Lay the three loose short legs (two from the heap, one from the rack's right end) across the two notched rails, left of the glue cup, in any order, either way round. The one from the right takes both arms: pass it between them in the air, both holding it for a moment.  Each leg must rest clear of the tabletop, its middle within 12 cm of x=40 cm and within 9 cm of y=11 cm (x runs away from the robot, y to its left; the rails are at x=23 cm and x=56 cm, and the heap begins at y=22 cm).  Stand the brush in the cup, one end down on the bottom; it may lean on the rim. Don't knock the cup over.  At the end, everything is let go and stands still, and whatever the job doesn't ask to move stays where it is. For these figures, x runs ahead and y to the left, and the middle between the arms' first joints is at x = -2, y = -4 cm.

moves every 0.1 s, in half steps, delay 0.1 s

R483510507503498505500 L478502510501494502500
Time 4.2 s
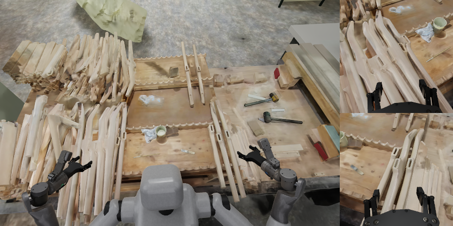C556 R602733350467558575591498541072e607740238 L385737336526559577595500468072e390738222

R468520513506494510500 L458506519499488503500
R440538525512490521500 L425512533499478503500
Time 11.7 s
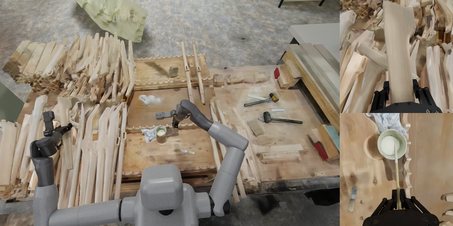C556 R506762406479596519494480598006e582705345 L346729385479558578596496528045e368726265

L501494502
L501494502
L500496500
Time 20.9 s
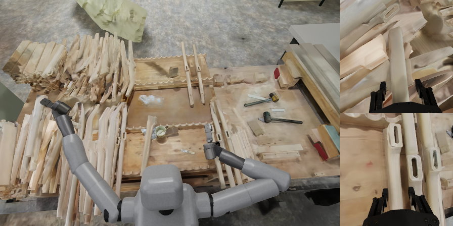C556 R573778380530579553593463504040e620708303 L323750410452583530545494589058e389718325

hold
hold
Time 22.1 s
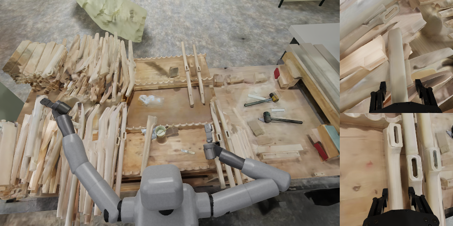C556 R573778380530579553593463504040e620708303 L323751411452582531545493589058e389719325

L487558505
L489550501497500499496
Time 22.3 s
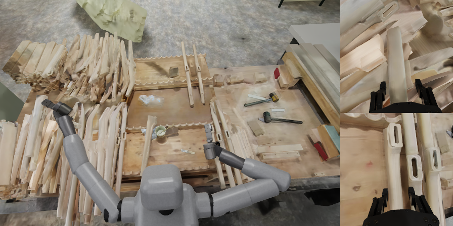C556 R573778380530579553593463504040e620708303 L322755412452582531545493589058e389720325

L495538503
L497526502500500500494
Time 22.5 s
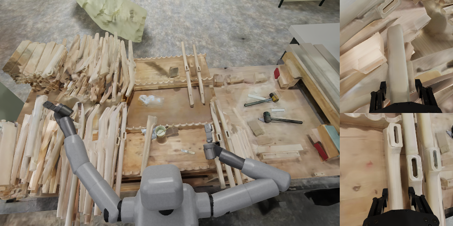C556 R573778380530579553593463504040e620708303 L321760412452582531545493589057e390721325

L497522499
L496514498500500500460
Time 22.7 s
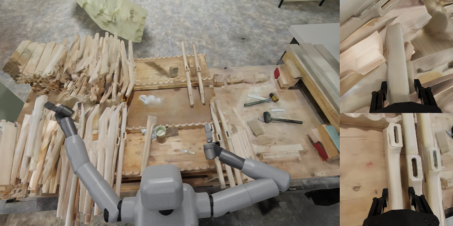C556 R573778380530579553593463504040e620708303 L321762413452582531545494589053e390722325

L497510499499500498460
L500506500499500498460
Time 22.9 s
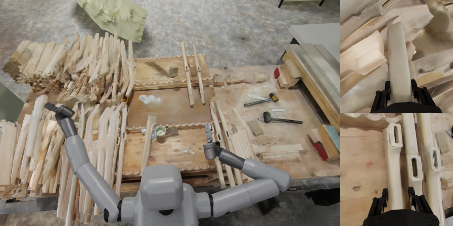C556 R573778380530579553593463504040e620708303 L320763412452582530545494589040e390722325

L503504501499500498461
L503504501500502500461
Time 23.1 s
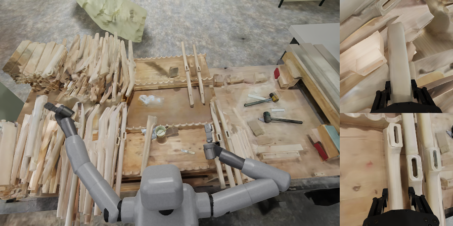C556 R573778380530579553593463504040e620708303 L320763412452582530545494589039e390722326

L503504501500502500461e494504494
L517494493506498499490
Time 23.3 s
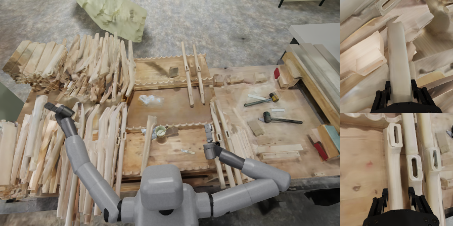C556 R573778380530579553593463504040e620708303 L320763412451582530545494589039e389722325

L531484485510496501490
L548470475517496506490
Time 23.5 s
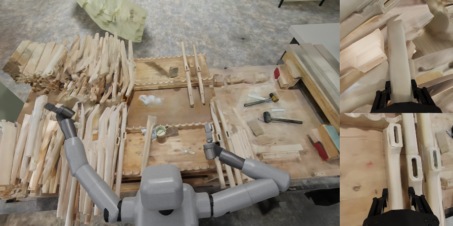C556 R573778380530579553593463504040e620708303 L322762411451582531543492590039e386726321

L561460470523494508490
L564452466524496510490
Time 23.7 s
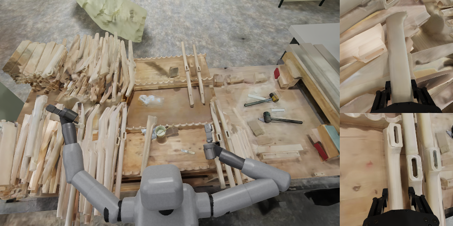C556 R573778380530579553593463504040e620708303 L328759409449578536541485590039e380730313

L558454460519496512490
L554444462518504515490
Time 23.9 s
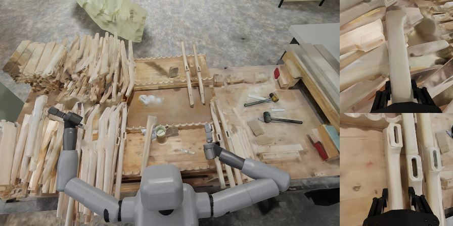C556 R573778380530579553593463504040e620708303 L335755405447574541539479590039e374728303

L556438466520512519490
L554436469520522519490
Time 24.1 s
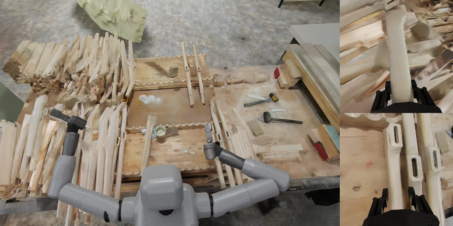C556 R573778380530579553593463504040e620708303 L341749402443568546542476587039e371725295

L547436473517530522490
L530446481513522518490
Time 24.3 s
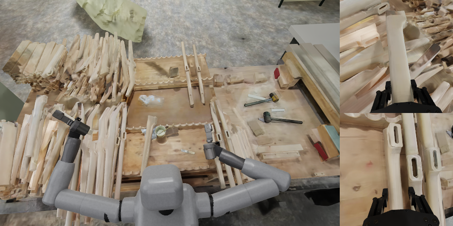C556 R573778380530579553593463504040e620708303 L347744399444561556552474581038e369725288

L522466485509514511490
L508480493506508506490
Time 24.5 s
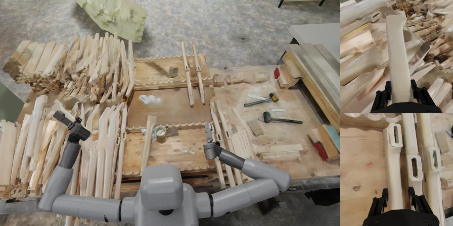C556 R573778380530579553593463504040e620708303 L350739397445556562559474576038e368724283

L498490497
L497494499
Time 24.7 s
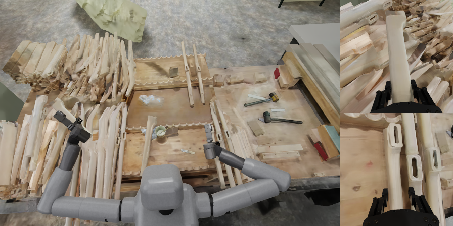C556 R573778380530579553593463504040e620708303 L351738397445554564561474575038e368724281

L499494498
L497494499
L497494499
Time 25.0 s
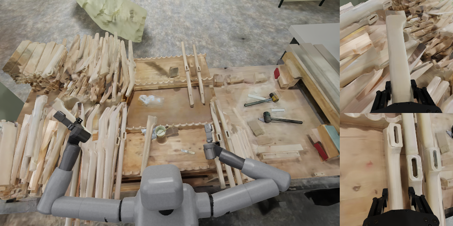C556 R573778380530579553593463504040e620708303 L351738397445554564561474575038e368724281

L497494499
L497494499
L516496500504506500490
L537498500509510500490
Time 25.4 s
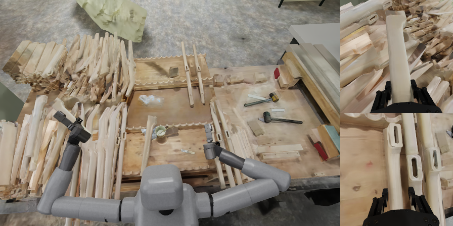C556 R573778380530579553593463504040e620708303 L351738397446554564562474574038e368724280

L573504500513520499490
L597508500515530498490
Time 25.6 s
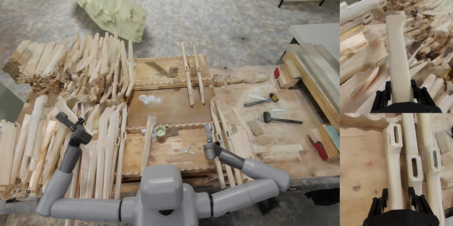C556 R573778380530579553593463504040e620708303 L357738397449551569565470570038e368724278

R503516498493502499500 L616512498518534499490
R508532498488504500500 L623514497520534498490
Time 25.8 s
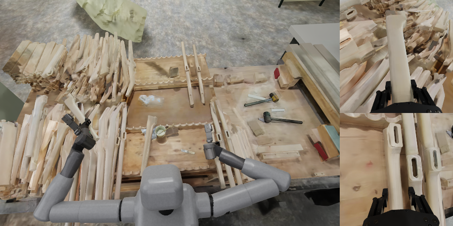C556 R573778380530580552593463504040e620708303 L368739397458547578573466560038e367724273

R512550498486504499500 L627522497519536496490
R516564496486506499500 L622526495516536496490
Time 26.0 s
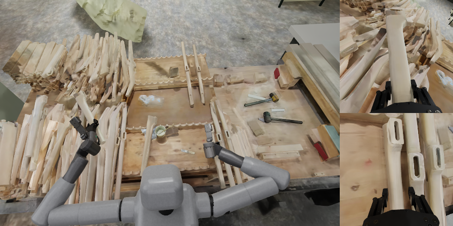C556 R574782380531582548593463504040e619707305 L381740397470541586579461547038e368723269

R514554497493504499500e500522512 L617534491511534496490
R510540497e504528502 L616540490509534495490
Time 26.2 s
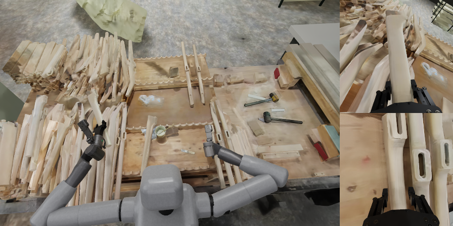C556 R576787380532583545593463504040e618708307 L394743397482536591584457534038e368723266

R506530494 L613550489504534491490
R503522498 L610556488501532490490
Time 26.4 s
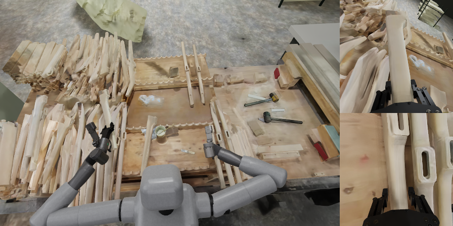C556 R577791380532584544593462504040e619710307 L406747396495534594586454522038e368723266

R503512501500500500460 L607564486499530489490
R502508499500500500460 L609570482496532489490
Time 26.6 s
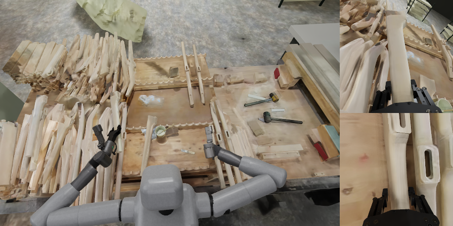C556 R577792380532584544593462504037e619711307 L417753395506533594586451512038e368723267

R498508497498500501466 L602574477494530490490
R498508497498500501466 L598576474494528490490
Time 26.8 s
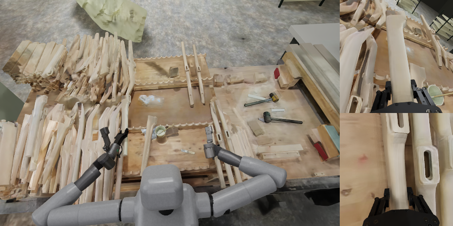C556 R577792380532583545592462504034e619711307 L428760393518534592585448502038e368724269

R500508496498500501466 L584582462495522491490
R500506496 L570586449496518493490
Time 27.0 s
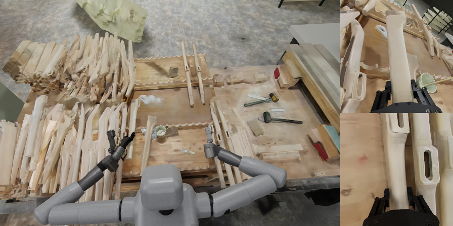C556 R577792380532583545592462504034e619711307 L438768390528535589583445495038e367725272

R493486495501500502490 L547584441495512496490
R486466496 L532578438495508496490
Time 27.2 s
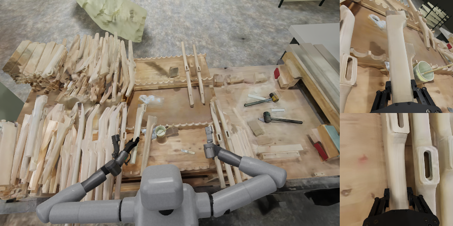C556 R577792380532583545593462504034e619711307 L444776385533535588582444491038e367726273

R471436514512494505490 L515558453
R464414530522492510468e510508476 L506542467
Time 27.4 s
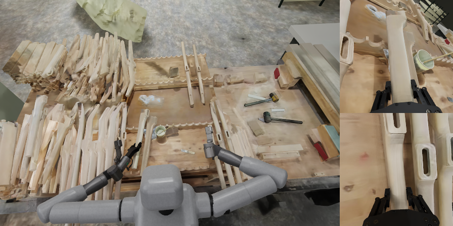C556 R576789379531584545593463504032e619710306 L446783379536536586581443490038e368727273

R445410545524490523469e510508478 L503524480
R430412558523490533469 L505520484
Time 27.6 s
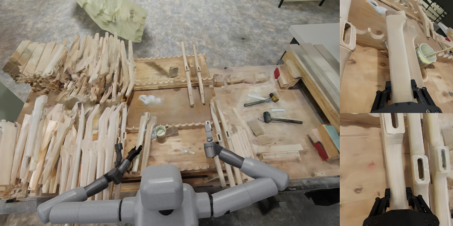C556 R571780383525582552595468504031e620711304 L446787377536536586581443490038e368727273

R416422571519490538490 L504510491502500499514
R411430578517492539490 L503506494502500499512
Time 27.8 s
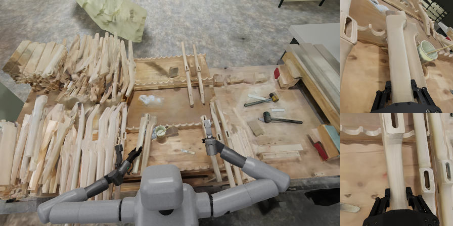C556 R563773389512580558598481506031e620710303 L447789375536536586581443490039e368727273

R404438575514492538490 L501502497500500500510
R402442571511492540490 L502508496
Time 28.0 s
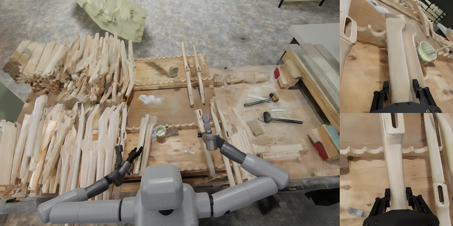C556 R553766396498578563599495509031e618708306 L447788375536535587581443489048e368727273

R398448563507492537490e476502551 L494492510497502499500
R395450557508494535490e473510557 L485478522496502500500
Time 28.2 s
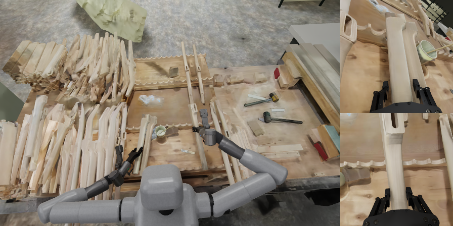C556 R543760403486575565599509512031e616707311 L447789375536536586581442490049e368727272

R381458545505494536490 L473452541496502505500
R379460539504494535490 L472438548495506507500
